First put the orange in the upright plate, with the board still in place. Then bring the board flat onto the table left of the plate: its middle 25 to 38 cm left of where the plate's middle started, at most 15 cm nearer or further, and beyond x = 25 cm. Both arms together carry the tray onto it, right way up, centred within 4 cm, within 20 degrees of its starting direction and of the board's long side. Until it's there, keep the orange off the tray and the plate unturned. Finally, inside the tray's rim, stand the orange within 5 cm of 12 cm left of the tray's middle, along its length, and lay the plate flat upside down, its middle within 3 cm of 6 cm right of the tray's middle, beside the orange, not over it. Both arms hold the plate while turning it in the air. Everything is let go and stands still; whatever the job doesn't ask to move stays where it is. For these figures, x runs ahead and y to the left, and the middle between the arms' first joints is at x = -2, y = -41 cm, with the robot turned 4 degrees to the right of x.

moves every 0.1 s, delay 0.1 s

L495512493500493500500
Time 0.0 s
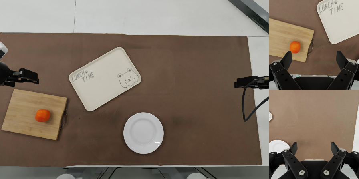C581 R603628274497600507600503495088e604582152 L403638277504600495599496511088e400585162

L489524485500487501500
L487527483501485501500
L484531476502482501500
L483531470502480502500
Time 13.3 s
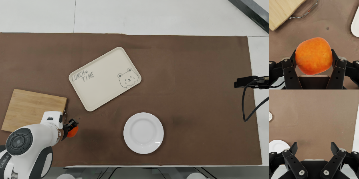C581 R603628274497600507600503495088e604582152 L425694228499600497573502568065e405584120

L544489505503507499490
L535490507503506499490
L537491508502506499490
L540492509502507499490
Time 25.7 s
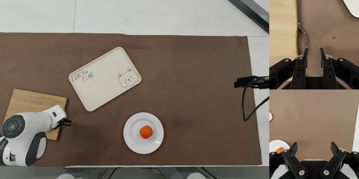C581 R603628274497600507600503495088e604582152 L411706239501600499599499485026e402581136

L490513509501503501500
L490512509501503501500
L491511508501503501500
L492509508501503501500
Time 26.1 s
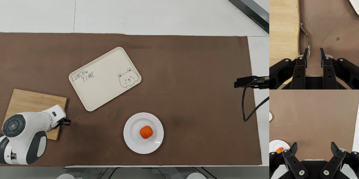C581 R603628274497600507600503495088e604582152 L409708240501600499599499485026e402581138

L493507508501503501500
L494505508501503501500
L494504508501503500500
L494504508501503500500
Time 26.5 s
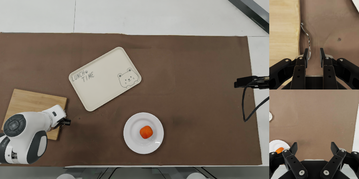C581 R603628274497600507600503495088e604582152 L409709240500600499599499484026e402581139

L495504507
L497503505
L500501504
L501499503
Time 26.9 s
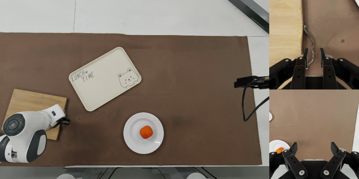C581 R603628274497600507600503495088e604582152 L407710241500600500598500483026e402581140

L501498503
L501497502
L501498501
hold
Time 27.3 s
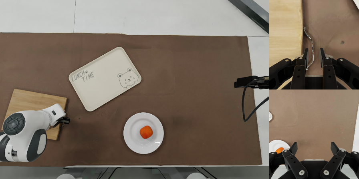C581 R603628274497600507600503495088e604582152 L407710242501600501598500482026e402581141

hold
hold
hold
hold
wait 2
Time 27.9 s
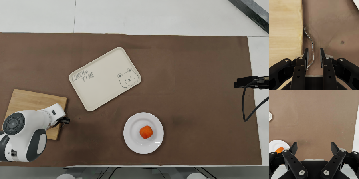C581 R603628274497600507600503495088e604582152 L407710242501600500598500482026e402581141

hold
L500506499
L500510498
L500513498
L500511499
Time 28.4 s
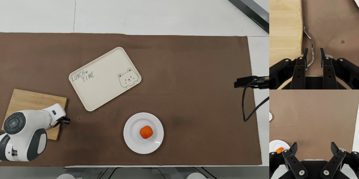C581 R603628274497600507600503495088e604582152 L407711241501600499598499482026e402581142

L499511500
L499511499
L499512499
L499512498
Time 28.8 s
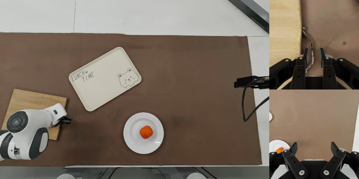C581 R603628274497600507600503495088e604582152 L407714241501600498598499482026e402582144

L498512497
L498509497
L498506497
L498504498
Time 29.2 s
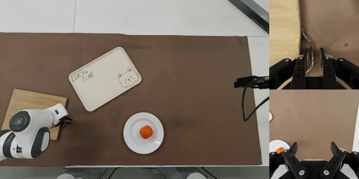C581 R603628274497600507600503495088e604582152 L407716241501600498598499482026e402582146

L498503498
L498502498
L498501498
L498500498
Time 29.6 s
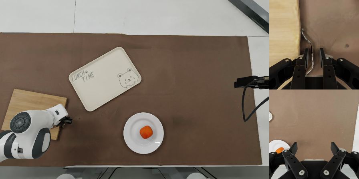C581 R603628274497600507600503495088e604582152 L407717241501600500598499482026e402582146

L499498498
L499498498
L499497499
L499497499
L499497499
L499497499
L499497499
L499498499
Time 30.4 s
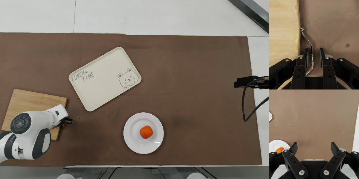C581 R603628274497600507600503495088e604582152 L407717241501600500598499482026e402582146

L499498499
hold
hold
hold
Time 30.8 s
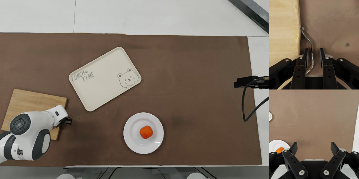C581 R603628274497600507600503495088e604582152 L407717241501600500598500482026e402582145

hold
hold
L500500500499500500474
L500500500499500500474
L500500500499500500475
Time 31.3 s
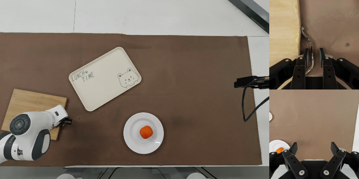C581 R603628274497600507600503495088e604582152 L407717241500600500598500483011e402582145

L501500501500500500490
L503500501
L503500501
L503500501
L503500501
L503500501
L503500501
L503500501
L506491499
L508483496
L512477492500499500497
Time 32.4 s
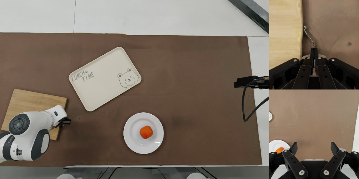C581 R603628274497600507600503495088e604582152 L406716240500600499599500483004e402582144

L516472489
L525476481501495500497
L531481474502492500497
L536488467502489499497
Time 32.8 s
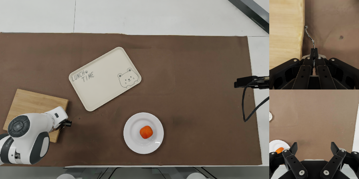C581 R603628274497600507600503495088e604582152 L411711236499600498599501485004e403581137

L537492462502487499497
L537493460502485498497
L536493459502483497497
L536493462502483497497
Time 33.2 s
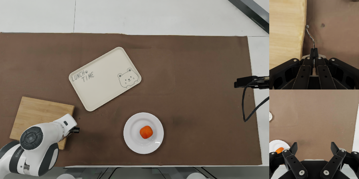C581 R603628274497600507600503495088e604582152 L422711226498600499600502493004e404582128

L537493465502483497497
L539493471501484497497
L542494475501485497497
L545494482501486497497
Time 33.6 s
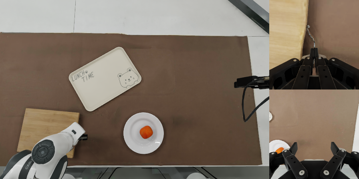C581 R603628274497600507600503495088e604582152 L432710218498600499600502505004e404583121

L548495487501487497497
L551495494500488497497
L555494501500489496497
L545494505500491496497
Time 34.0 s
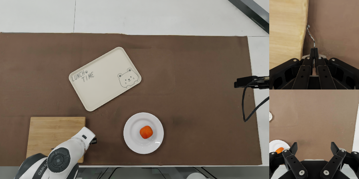C581 R603628274497600507600503495088e604582152 L444710214496600501599504513004e405584119

L549497508499492495497
L552499509498492495497
L547500509498493495497
L547502510497493495497
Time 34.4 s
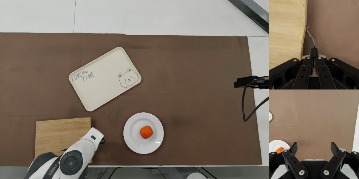C581 R603628274497600507600503495088e604582152 L454709214496600502599504517004e407583122

L543504510498494495497
L537504510498495495497
L532507510498496496497
L528508510499496497497
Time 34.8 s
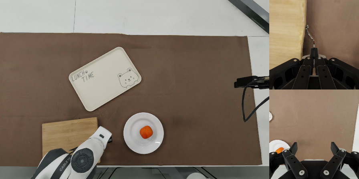C581 R603628274497600507600503495088e604582152 L462710214498600501598502519003e409583128

L525508511499496497497
L521506511499497497497
L519506511499497497497
L518506511500497497497
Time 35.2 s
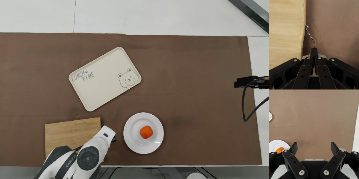C581 R603628274497600507600503495088e604582152 L465713214498600500598502520003e410582132

L518507511500497498498
L518507511500497498498
L518506511500497498498
L517504511500497497498
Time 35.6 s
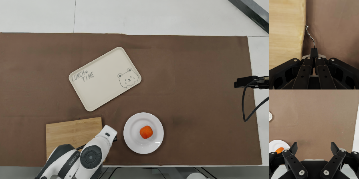C581 R603628274497600507600503495088e604582152 L467714215497600500598503520003e411582135

L515503510500497497498
L513502510500497497498
L513501510500498497498
L513501509500498497498
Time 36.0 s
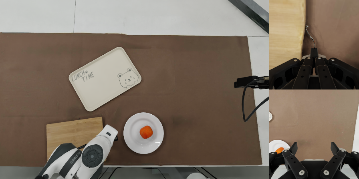C581 R603628274497600507600503495088e604582152 L467715215498600500598502520003e411582137

L513501509500498497498
L511501508500498498498
L508501506
L505501503
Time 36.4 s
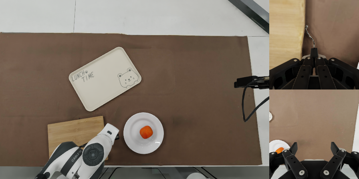C581 R603628274497600507600503495088e604582152 L470715217500600500598500522003e412582139

hold
hold
L498499499
L497499499
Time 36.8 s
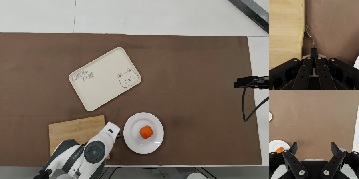C581 R603628274497600507600503495088e604582152 L471715218500600499598500522003e412582141

L497499499
R488509505500498502495 L497499499501500500514
R477517509500496505495 L497499499500500500513
R466526514499494507495 L497499499501500500513
R471524512499495506500 L496500498
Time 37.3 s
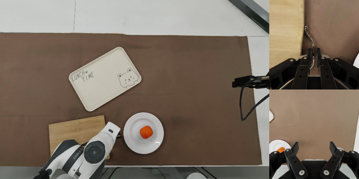C581 R599630275495600507600505497082e604582153 L471715218501600500598499522016e412582140

R470526513499494507495 L496488497
R468526514500494508495 L496476497
R463528515500493509495 L496465497
R471522511501494507500 L497469496
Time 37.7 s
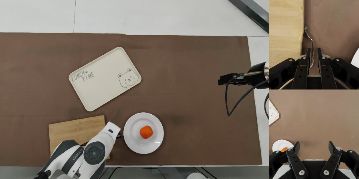C581 R590637279489599505599511501077e602583157 L471711219500600501598500522016e412582137

R470523512500494507494 L496469498
R468524512500493508495 L494472500498499497500
R463527514500493509500 L493471502497499495500
R471522512500494507500 L495478500496500495500
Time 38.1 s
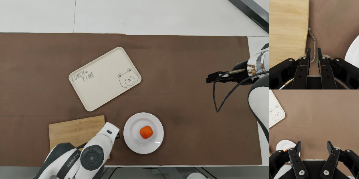C581 R581644282482598503598518507072e601584161 L469702221499600503597500524016e410582131

R470524513500494507495 L490484507497500493500
R467525513500494508495 L485489513497500492500
R463527515501493510495 L480492520497499490500
R471521512501495508500 L484495515498500491500
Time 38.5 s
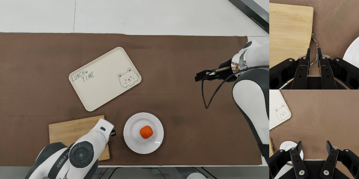C581 R572651286476597502596524512067e600586165 L465698226503600503597496526016e409582129

R471522513500495507494 L482497519498499490504
R469523513500494508494 L480498524499499489500
R464525516500493509495 L475500530500498488500
R471520514501494507500 L479502524499499490500
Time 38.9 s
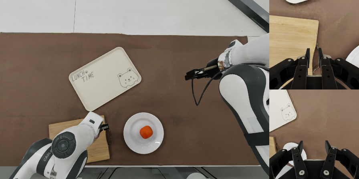C581 R564658289470595499594530517061e598588170 L458696233510599504595489528020e407582131

R470521517501494507495 L479505525499499489500
R466520518501494508495 L480507527499499488500
R462522520500494509500 L477507533499498487500
R470518518500495508500 L482508527499499490500
